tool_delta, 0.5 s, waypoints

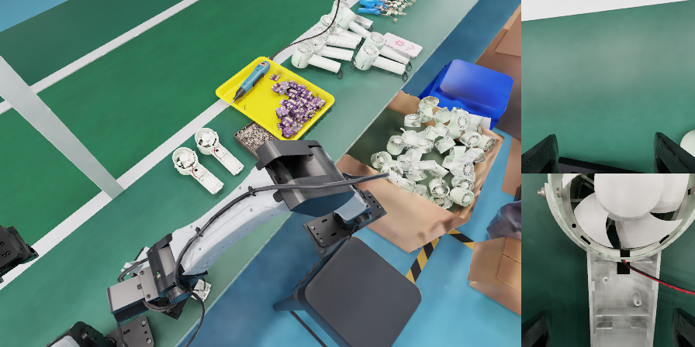R -186 670 101, -23 97 10, 40 0 92, 76. L -451 523 110, -13 98 14, 73 0 68, 61. Camera 698, -1 87 50, 100 1 0

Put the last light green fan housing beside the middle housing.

R490510524496497500460 L501500500501500500501
